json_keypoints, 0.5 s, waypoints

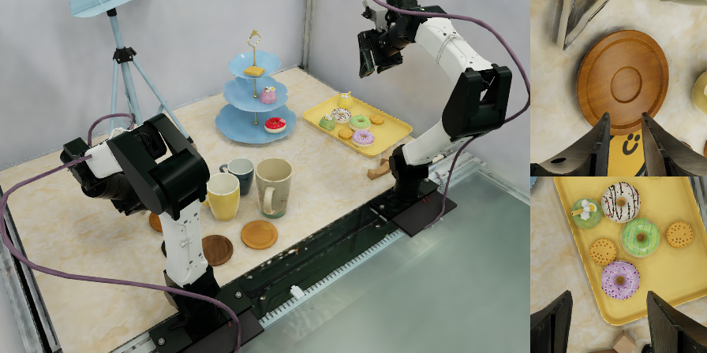R 250 -387 250, 72 -18 -67, -24 -97 0, 52. L 303 273 80, 41 -55 -73, -21 -83 51, 22. Camera -439 467 797, 61 -44 -66, -59 -81 0
{"right": {"points": [164.4, -365.1, 330.6, 259.1, -351.8, 249.7, 241.6, -421.7, 249.8]}, "left": {"points": [254.3, 338.7, 167.5, 299.1, 255.4, 90.8, 307.8, 290.2, 69.5]}}

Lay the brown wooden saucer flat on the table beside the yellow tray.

{"right": {"points": [149.6, -379.8, 337.0, 242.2, -367.2, 253.6, 224.5, -437.1, 254.5]}, "left": {"points": [249.5, 338.4, 161.6, 291.4, 252.1, 86.6, 300.4, 285.9, 64.2]}}
